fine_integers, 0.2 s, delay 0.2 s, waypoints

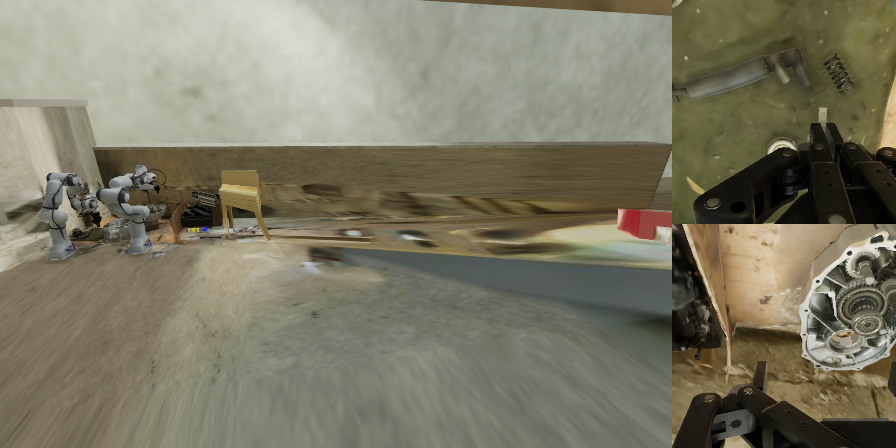R 352 -363 418, 51 -1 -86, 1 100 -1, 88. L 533 280 60, 6 4 -100, 99 -12 5, 5. Camera -2819 -1555 1229, 92 -17 -36, -19 -98 0
35245,-36329,41807,71,26073,-110,8840,53345,28007,5963,23352,20818,1037,534

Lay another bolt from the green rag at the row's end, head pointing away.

35246,-36331,41809,73,26072,-110,8840,46575,19110,15963,18799,25452,1155,0
